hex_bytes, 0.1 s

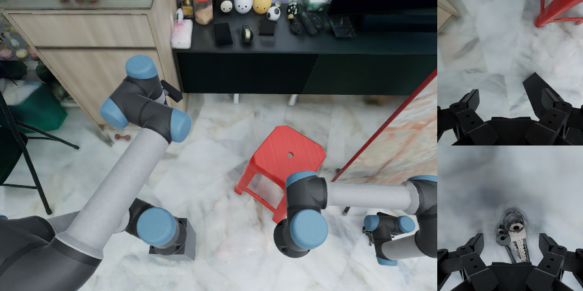R 866 1443 211, 0 100 0, 95 0 -31, 75. L -202 735 473, 1 100 -2, 74 -2 -67, 85. Camera 1026, 0 88 48, 100 0 0

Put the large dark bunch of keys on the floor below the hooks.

8007FC74A8008008001F1800800800800800800003
